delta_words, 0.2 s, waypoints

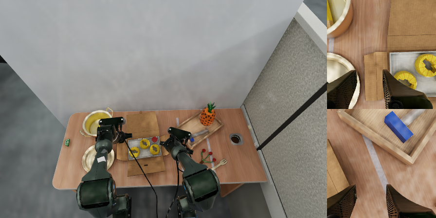R 75 940 386, 16 94 31, 94 -5 -33, 37. L -232 876 410, -4 95 32, 99 0 12, 34. Camera 1001, 0 83 56, 100 0 0

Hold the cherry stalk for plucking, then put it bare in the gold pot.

R right 34 up 4 near 16 tipaway 2 cw 8 close 1 L right 0 close 1
